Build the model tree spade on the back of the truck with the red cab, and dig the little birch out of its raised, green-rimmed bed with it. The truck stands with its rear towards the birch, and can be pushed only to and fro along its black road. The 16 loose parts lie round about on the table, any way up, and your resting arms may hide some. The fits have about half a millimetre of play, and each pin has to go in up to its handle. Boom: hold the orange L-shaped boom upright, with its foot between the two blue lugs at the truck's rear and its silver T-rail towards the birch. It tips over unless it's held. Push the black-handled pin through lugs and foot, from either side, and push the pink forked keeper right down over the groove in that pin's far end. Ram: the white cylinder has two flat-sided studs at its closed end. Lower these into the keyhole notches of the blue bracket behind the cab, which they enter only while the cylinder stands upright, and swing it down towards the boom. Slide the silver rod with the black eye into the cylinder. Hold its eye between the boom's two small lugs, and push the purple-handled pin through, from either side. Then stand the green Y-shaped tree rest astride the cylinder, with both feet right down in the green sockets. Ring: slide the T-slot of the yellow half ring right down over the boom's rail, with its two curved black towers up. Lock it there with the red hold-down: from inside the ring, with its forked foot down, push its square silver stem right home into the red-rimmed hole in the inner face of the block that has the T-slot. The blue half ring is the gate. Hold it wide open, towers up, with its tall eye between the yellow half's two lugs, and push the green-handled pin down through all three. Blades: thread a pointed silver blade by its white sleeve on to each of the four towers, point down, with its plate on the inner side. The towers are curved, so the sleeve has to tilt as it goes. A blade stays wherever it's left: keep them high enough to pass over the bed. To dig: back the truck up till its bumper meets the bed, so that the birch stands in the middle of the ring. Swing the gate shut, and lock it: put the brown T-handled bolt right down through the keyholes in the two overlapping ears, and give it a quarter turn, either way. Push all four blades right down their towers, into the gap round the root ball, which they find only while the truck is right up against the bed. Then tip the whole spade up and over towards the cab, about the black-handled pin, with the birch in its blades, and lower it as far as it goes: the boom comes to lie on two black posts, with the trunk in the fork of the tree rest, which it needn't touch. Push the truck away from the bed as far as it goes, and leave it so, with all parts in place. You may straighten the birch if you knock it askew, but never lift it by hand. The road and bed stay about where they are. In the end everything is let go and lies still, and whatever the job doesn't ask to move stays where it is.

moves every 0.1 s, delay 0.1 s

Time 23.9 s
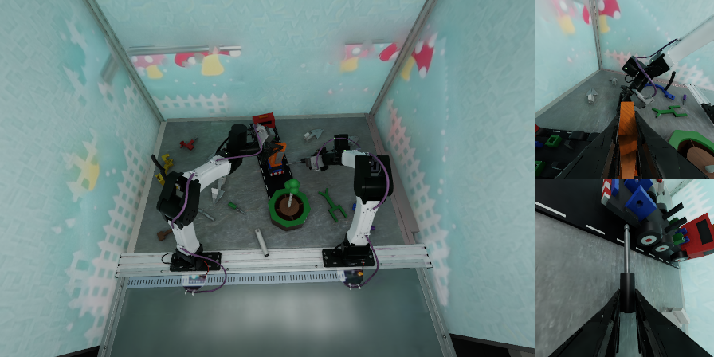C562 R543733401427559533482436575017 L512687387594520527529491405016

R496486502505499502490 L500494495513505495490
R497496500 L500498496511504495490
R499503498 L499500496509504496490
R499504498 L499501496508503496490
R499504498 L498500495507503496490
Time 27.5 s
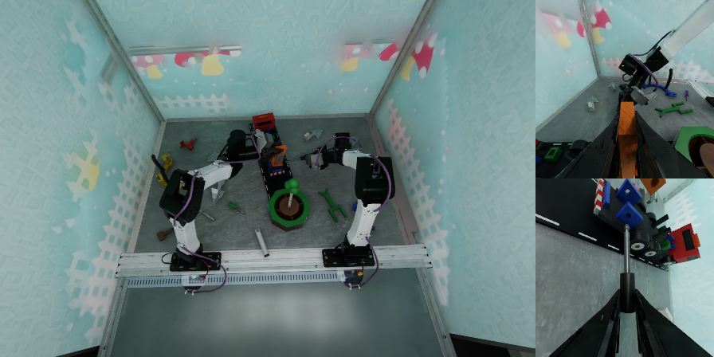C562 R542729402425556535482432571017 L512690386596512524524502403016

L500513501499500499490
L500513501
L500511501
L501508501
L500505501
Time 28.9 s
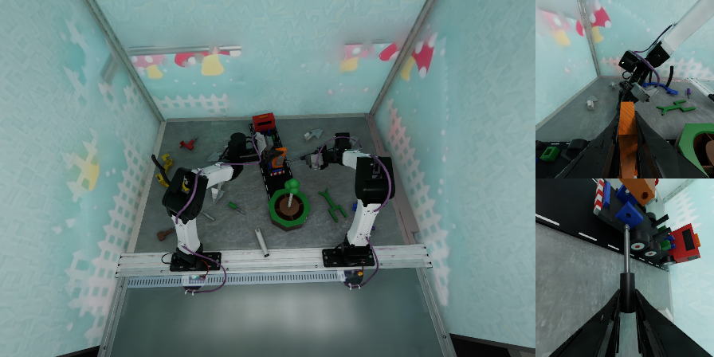C562 R542729402425556535482432571017 L512693386597511523523503403016

L500503501
L500503501
L500503501
L500503500
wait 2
L500503501
L500504500
L500505500
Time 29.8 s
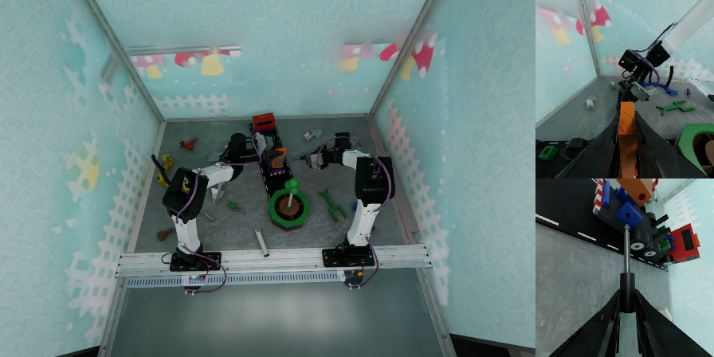C562 R542729402425556535482432571017 L512694386597511523523502403016

L500505500
L500505501
L500505501
L501505501
L502504501
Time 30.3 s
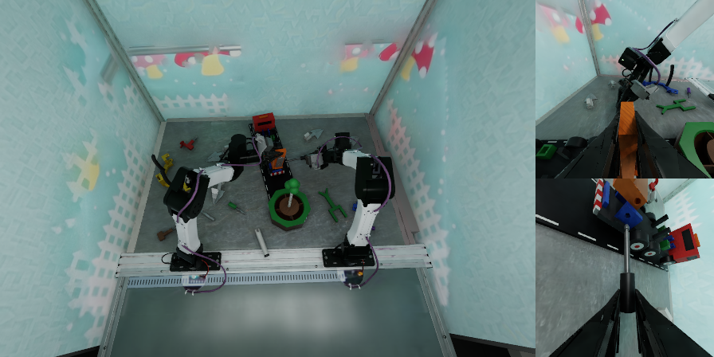C562 R542729402425556535482432571017 L512696386597511523523502403016

L503503501
L504502501
L505501501
L505501501
L504501501501500499490
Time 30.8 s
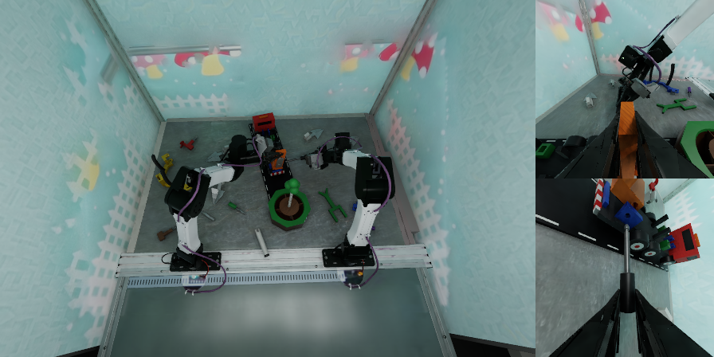C562 R542729402425556535482432571017 L512697387597511523523501403016

L502501502501499498490
L500501501501499497490
L500502500502500497490
L499503500502500497490
L499503500502500497490
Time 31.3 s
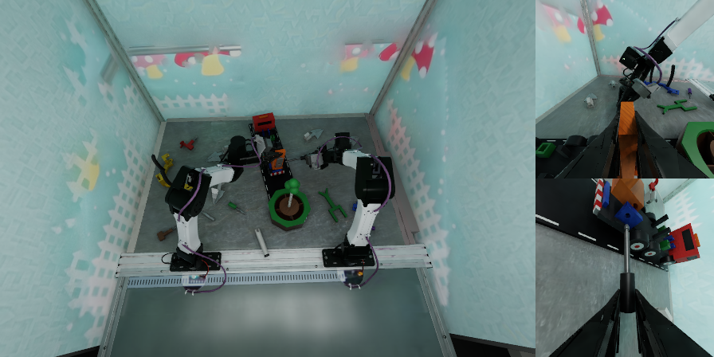C562 R542729402425556535482432571017 L511698387597509524524501403016

L499503500502500496490
L499503499501500496490
L499504498501500496490
L498504498501500496490
L498505498501500496490
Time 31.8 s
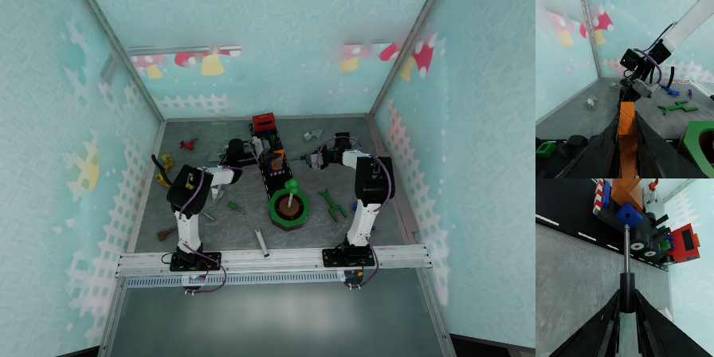C562 R542729402425556535482432571017 L510699387597504524524502403016

L498505498501500496490
L499504498501500496490
L499502498501500496490
L500499498
L501499499
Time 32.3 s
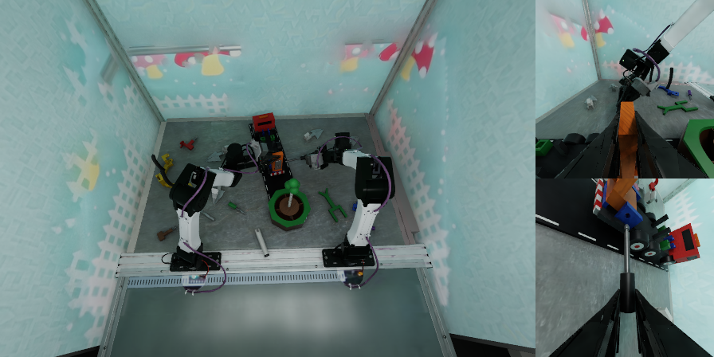C562 R542729402425556535482432571017 L509701386597500524524502403016

L502499499
L502499499
L502498499
L502499499
L502499499
L502499499
L502499500
L502499499
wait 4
R497500499
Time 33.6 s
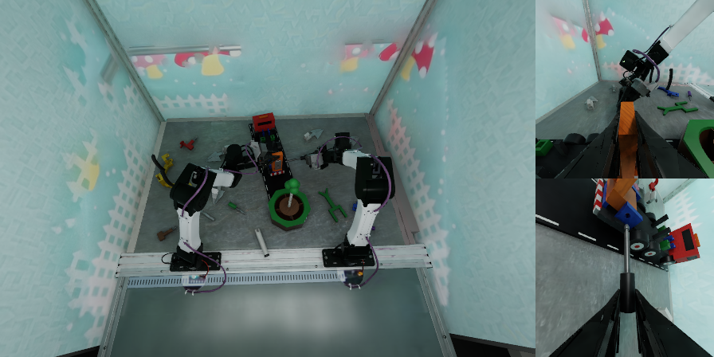C562 R542729402425556535482432571017 L509701386597499524524502403016

R494500499 L501499500
R494500499
R493500499499501500490
R493499500
R495499500499501499490
R498499501
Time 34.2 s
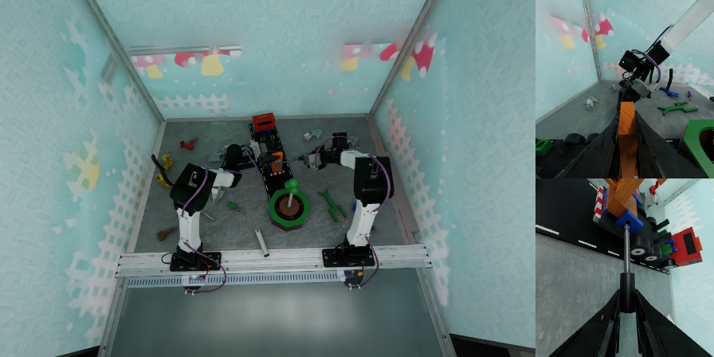C562 R539729401424556533482433572017 L509701386597498524524502403016

R501499502
R503499503
R503499503
R503499503
R503499503
R503499503
R503500503
R503500502
R502499502
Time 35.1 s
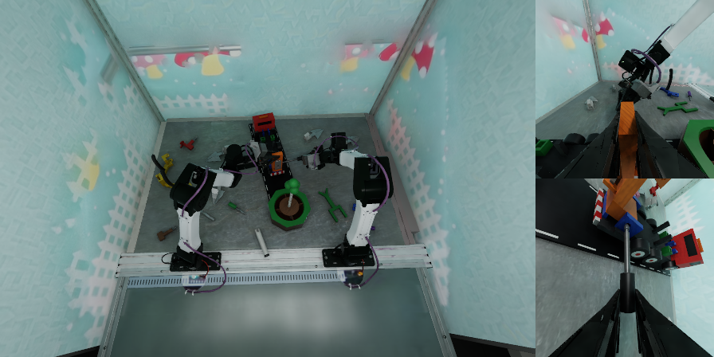C562 R538729401424557533482433572017 L509701386597498524524502403016

R502499502
R502499502
R502499501
R502500501
R502500501
R502499501
R502499501
hold
R502500501
R502500501
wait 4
R498499500
R495499499
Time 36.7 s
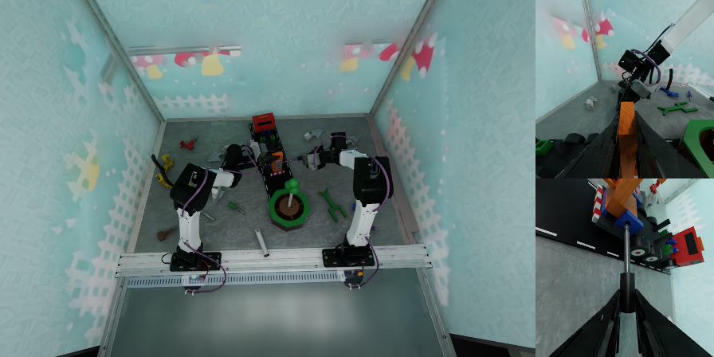C562 R538729401425557533482433572017 L509701386597498524524502403016

R492499498
R489498498
R491498498
R494498498
R494498498
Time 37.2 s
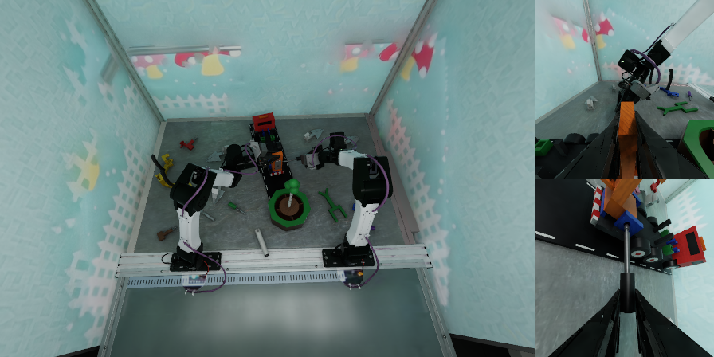C562 R537729401425558533482434573017 L509701386597498524524502403016

R494498498
R494498498
R494498498
R494498498
R494498498
R495498499
R495498499
R494498499
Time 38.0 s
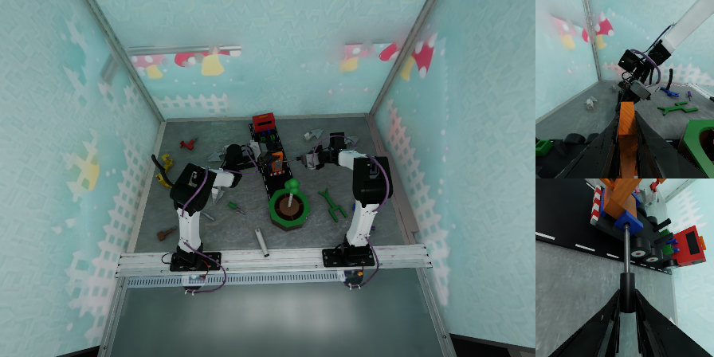C562 R537729401426558534482435574017 L509701386597498524524502403016

R494497497
R494496496
R494496496
R494497496
R494497497
R494497497
R494497497
R494497497
R494497497
R494497497
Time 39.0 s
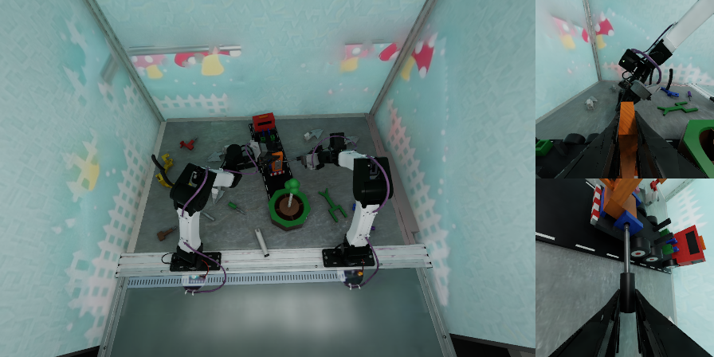C562 R537729401426558535482434573017 L509701386597498524524502403016

R494498497
R498499498
R504500498
R505500498
R505500498
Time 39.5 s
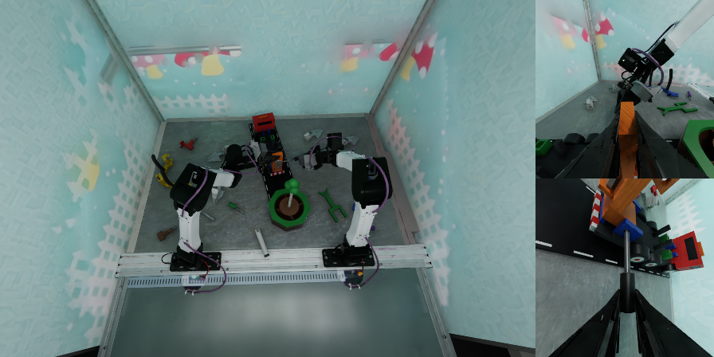C562 R535728401426558534481433572017 L509701386597498524524501403016

R501500497
R498499496498499502490
R495499495498499502490
R492499494498498502490
R492499494498498502490
R490499494498497503490
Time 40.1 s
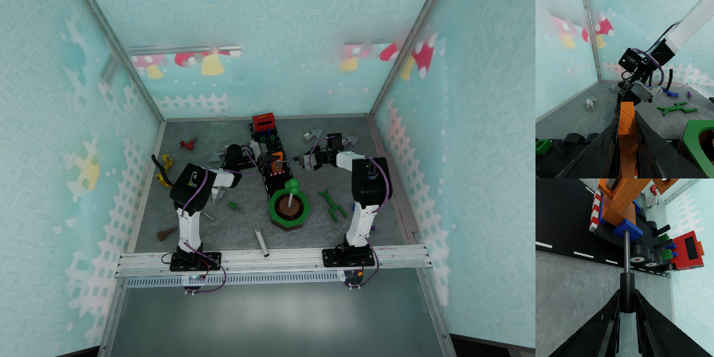C562 R535728400426557535482433572017 L509701386597498524524501403016

R487498493498496503490
R486498492498496503490
R484498491498495503490
R481498491498495504490
R481498491498495504490
R481498491498495504490
R481498491498494504490
R490498492498495504490
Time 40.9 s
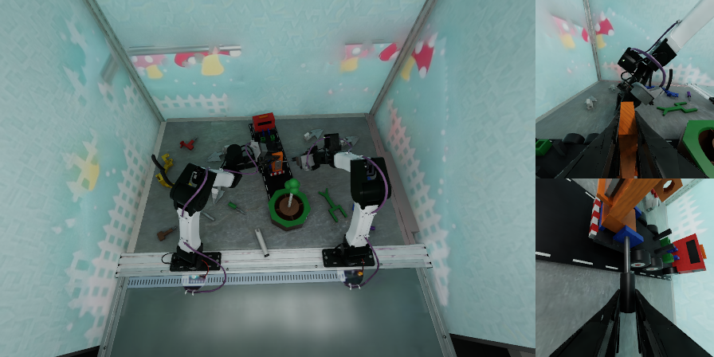C562 R532729400426558534481434572017 L509701386597498524524501403016

R496498493498496504490
R496498493498496504490
R497498493498496504490
R496498493498496504490
R497498493498496504490
R496498493498496504490
R497498493498496504490
R497498493498496504490
R497498493498496504490
R496498493498496504490
R496498493498496504490
R497498493498496504490
R497498493498496504490
R497498493498496504490
R496498493498496504490
R497498494498496504490
R497498494498496504490
R497498494498496504490
R497498494498496504490
R496498493498496504490
R497498494498496504490
R497498494498497504490
R497498494498497504490 L500501500499500501490
R497498494498497504490 L500503500497500501490
R497498494498496504490 L500503500497500501490
R497498494498496504490 L501504500496500501490
R497498494498497504490 L500504500496500501526
R497498494498497504490 L501504500496500501526
R496498494498497504490 L500504500496500501524
R497498494498497504490 L499506501494500501500
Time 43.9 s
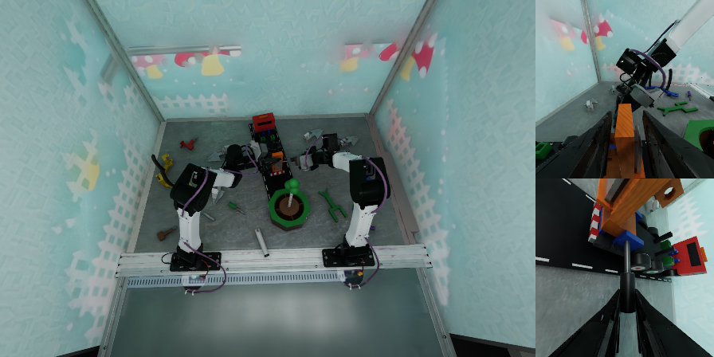C562 R530729399426558533481434572017 L509701386597498524524503403039

R497498494498497504490 L498507502492500501500
R497498494498497504490 L498508502492500501500
R497498494498497504490 L498509502491500502500
R497498494498497504490 L498509502491500502500
R497498494498497504490 L498510502491500502500
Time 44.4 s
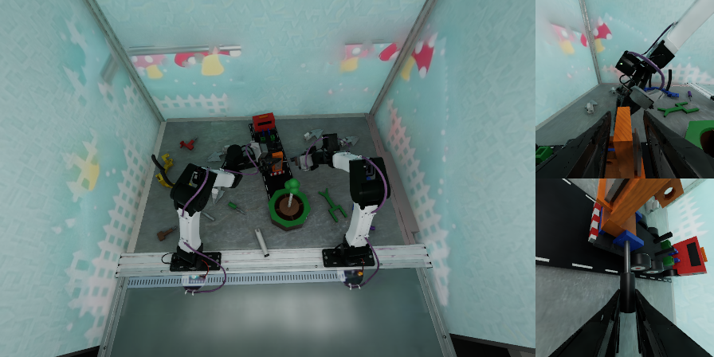C562 R530728399426558533481434572017 L510700385597496523523505403041

R494498493498497504490 L498510502491500502500
R491498493498497503490 L498510502491500502500
R488498492498497503490 L498510502491500502500
R486498492498497503490 L498510502490500502500
R483498491498497503490 L498510502491500502500
R481498490499497503490 L498509502491500502500
R479498490499496503490 L498508503492499501500
R477497490499496503490 L498508503492499501500
R478497491499497502490 L498507503492499501500
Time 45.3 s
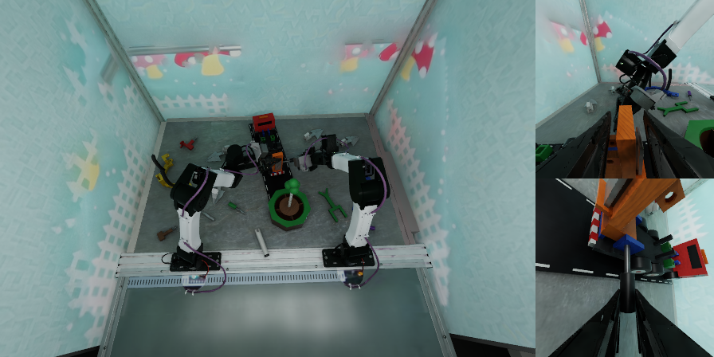C562 R528729399424557532481434573017 L510700385597497523523504403041

R478497492 L498507502493500501500
R479497493 L498508502493500501500
R480496494 L498507502493500501500
R480496495 L498507502493499501500
R480496496 L498507502493499501500
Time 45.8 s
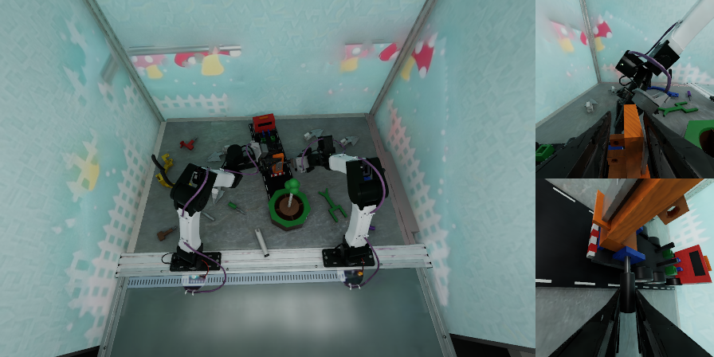C562 R525729397423556530481435573017 L510700385597497523523504403041

R478496495 L498507503493499501500
R475495495 L498508502493500501500
R472495494 L498507502493500501500
R470495494 L498507502493500501500
R468494492502498500490 L498507502493500501500
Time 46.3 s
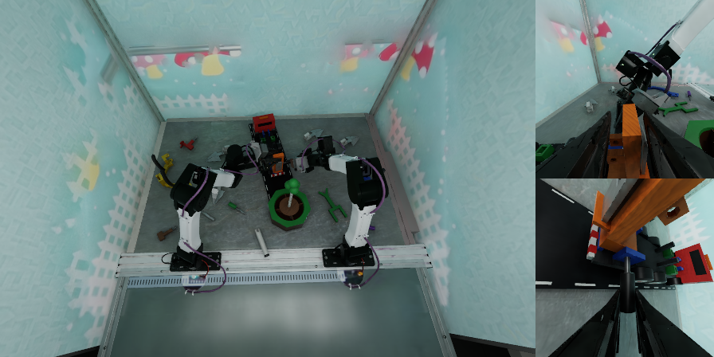C562 R525729397423556530482435574017 L510700385597497523523504403041

R500500500500500500490 L500500500500500500500
hold
hold
R498500499
R498500499
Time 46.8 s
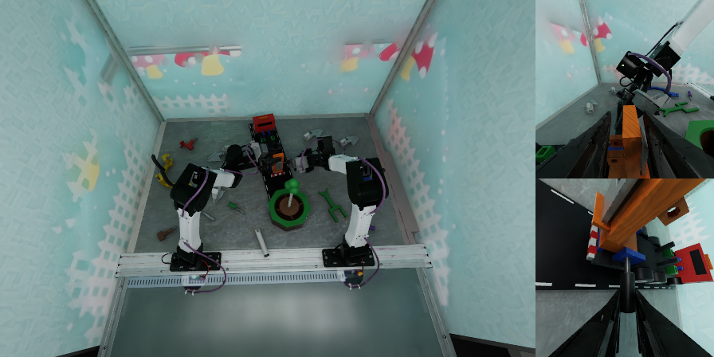C562 R525729396423556531483436574017 L510700385597497523523505403041

R498500499 L500502500
R499500504502501499490 L500502500
R501500509503503497490
R501499509504503497490
R501499511504503497490 L500502500
R500499512505504496490
R498499511505504496490
R495499511505504496490
R493499510505504496490
R491499510505504496490
R489499509505504496490
R487499509505504496490
R487499509505504496490
R487499509505504496490
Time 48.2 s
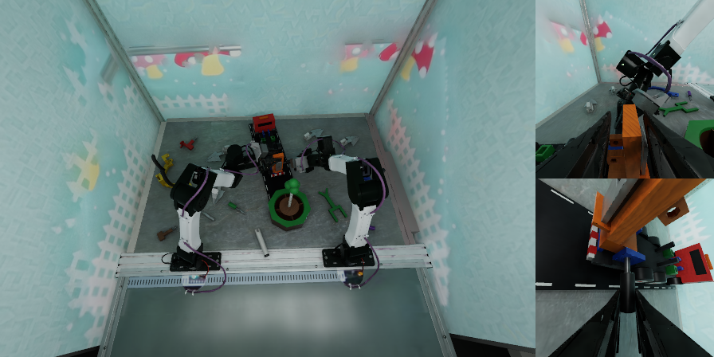C562 R525729396423556531483436574017 L510700385597497523523504403041

R487499509505504497490
R487499509505504497490
R487499509505504496490
R487499509505504496490
R487499509505504496490
R487499509505504496490
R487496506505503497490
R487494503504501498490
R487494503504501498490
R487494503504501498490
R487494503504502498490
R487494504504501498490
R487494504504502498490
R487494504504502498490
R487494503504501498490
R487494503504501498490
R487493503505502496490
R487493503505503494490
R486493503505503494490
R485493502505503493490
R483493502505503494490
R482493502505502495490
R485493503505503496490
R492494505505503496490
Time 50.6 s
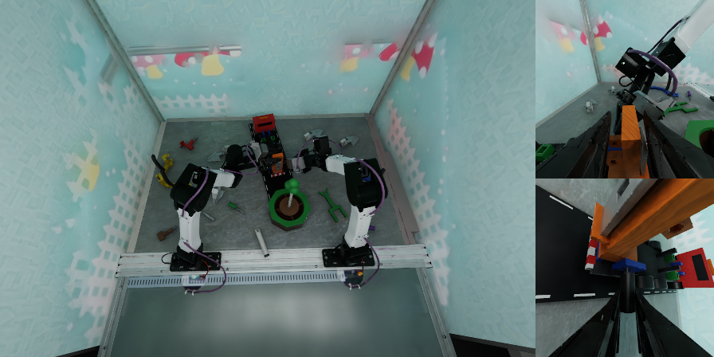C562 R521729395425558531481436574017 L510700385597497523523504403041

R495494506506503496490
R496494506506503496490
R496494506506503496490
R496494506506503496490
R496494506506503496490
R497494506506503496490
R499494507505503496490
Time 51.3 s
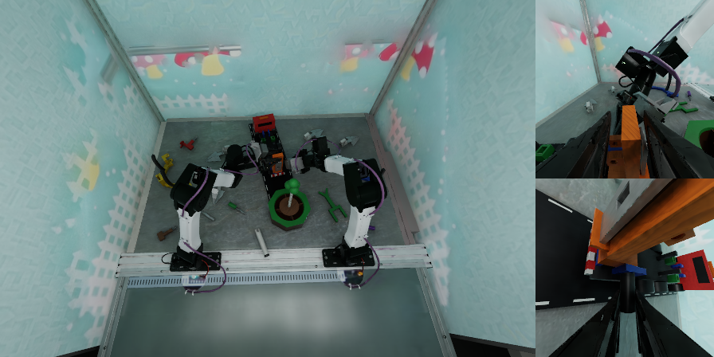C562 R520729395425559531481436574017 L510700385597497523523504403041

R499495507505502497490
R499495507505502497490
R499495507505502497490
R505499510504504495490 L496495499
R510503512503507494490 L491490498
R514505513503508492490 L485482496
R517508515503510491490 L480476494
R518509515502510491490 L473471495498499501500
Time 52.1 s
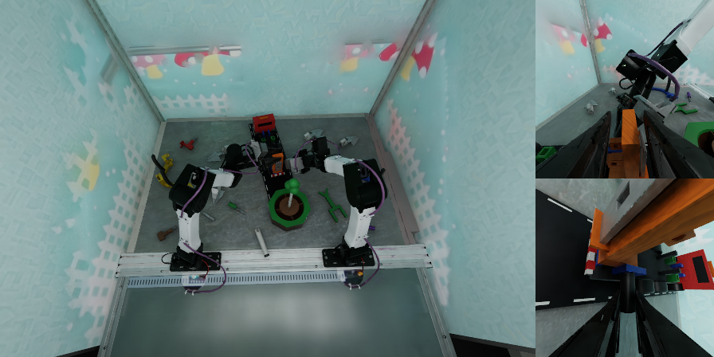C562 R520729395425559532481436574017 L510698385597497523523505403041

R520509516502511490490 L468471497495498503500
R520509516502511490490 L476485497493499504500
R519509516502511490526 L481497506486496506500
R520509516502511490526 L485509515480493507500
R520509516502511490524 L487516525475490508500
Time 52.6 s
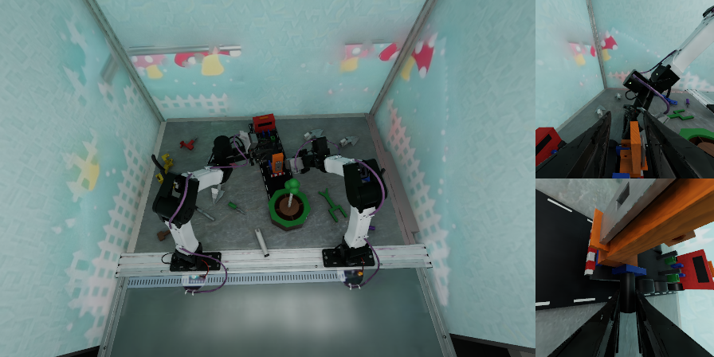C562 R520729395426559532481436574018 L501683385596496527527506404041

R524511518502512490500 L485512532474487508500
R531508516502513490500 L485511533474485507500
R534503512502513490500 L485514532473484507500
R538497506501513490500 L485519531472483507500
R540492503501513490500 L484523530471483507500
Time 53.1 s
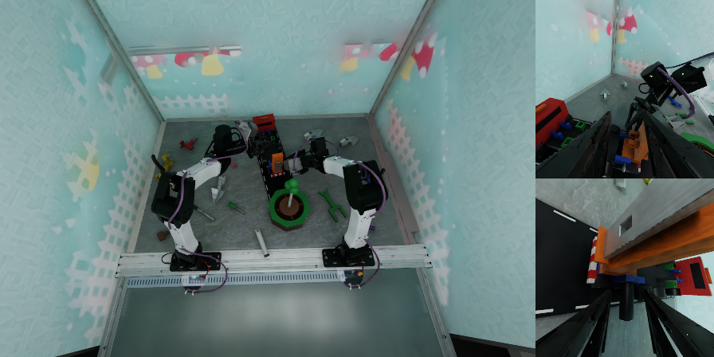C562 R518726393425558531480435573042 L498686395591513539540482410041

R543487498499513490500 L484526529471483507505
R547485496496514491500 L484532528471483507505
R545493499495514491500 L486535521475486507500
R544495497489517495500 L485537520474486507500
R543500493482520498500 L484535519474485507500
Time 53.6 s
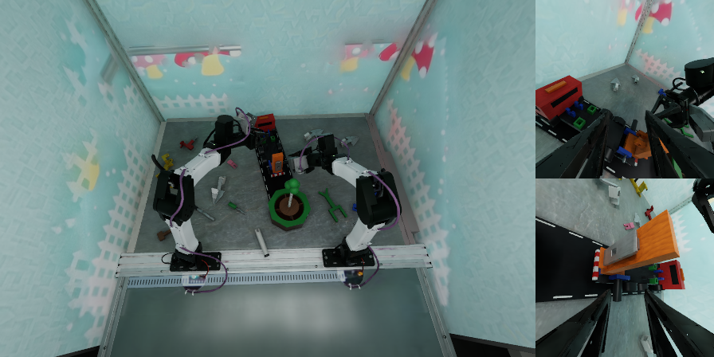C562 R522712387424556534482432571042 L494688403583529548556464426045

R543504491476523502500 L482532522473484507500
R541504493474525504500 L480533521473482507500
R538506495473525505506 L478535518472481507500
R535510496471525505506 L477538515471481508500
R534512496470526505507 L476538512472480508506
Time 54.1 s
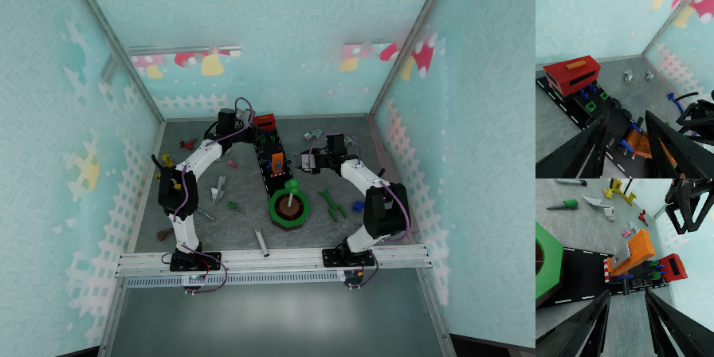C562 R527706381422554531495445583044 L491692410573545552568452445045

R533513497470526505500 L475537510472480508506
R533513497470526505506 L474537507472480509505
R532513499471525505500 L473536506473479509500
R532513499471525505506 L471536504473479509500
R530513499471525506500 L470536500473478510500
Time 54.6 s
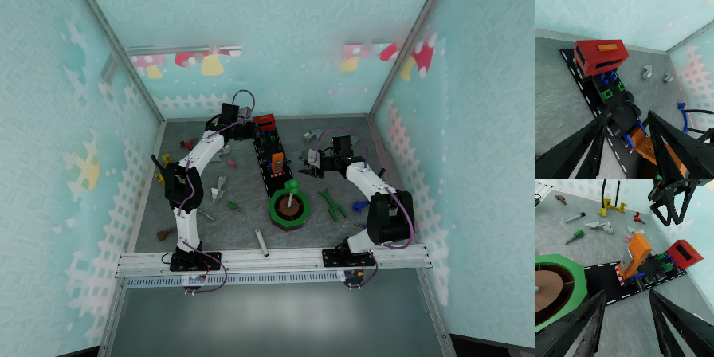C562 R530703374418551527516475595055 L485698414556565551582447478051

R529513499470524505505 L468535498474478510500
R529512500470524505500 L467534495474478510500
R528513502472523504500 L466534492475477511505
R528514502473522503500 L465533490475477511505
R527516503476520502500 L464533488476476511505
